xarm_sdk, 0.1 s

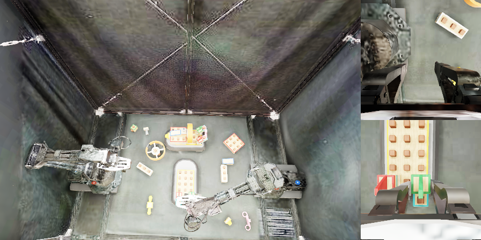R -109 -32 127, 33 2 -94, 0 -100 -2, 30. L -2 335 200, 0 0 -100, 0 -100 0, 45. Camera -219 19 1228, 44 2 -90, 3 -100 0
right.set_servo_cartesian([-109.4, -32.1, 126.5, -178.7, -19.3, -0.6])
right.set_gripper_position(486)
left.set_servo_cartesian([-1.6, 334.6, 199.8, 180.0, 0.0, 0.0])
left.set_gripper_position(721)

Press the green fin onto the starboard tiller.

right.set_servo_cartesian([-110.1, -30.5, 123.6, -178.9, -19.4, -0.5])
right.set_gripper_position(0)
left.set_servo_cartesian([-1.5, 334.8, 199.8, 179.9, 0.0, 0.0])
left.set_gripper_position(731)
